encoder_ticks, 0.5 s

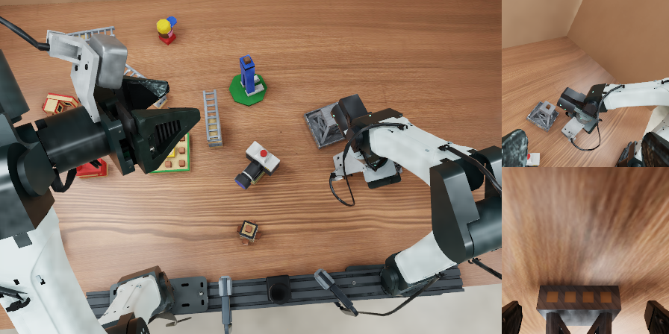R joints 16 98 50 -48 31 -79, 259 -267 21, 5 -50 -87, 100 10 0, 78. L joints 13 72 109 -87 69 21, 211 128 477, 44 -85 -29, -73 -53 43, 63. Camera -4 50 883, 31 -1 -95, -7 -100 -1
2229,3167,2622,1502,2402,1150,78,2194,2867,3286,1054,2838,2286,63

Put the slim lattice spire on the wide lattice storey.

2230,3163,2614,1504,2401,1153,77,2194,2867,3286,1054,2838,2286,63
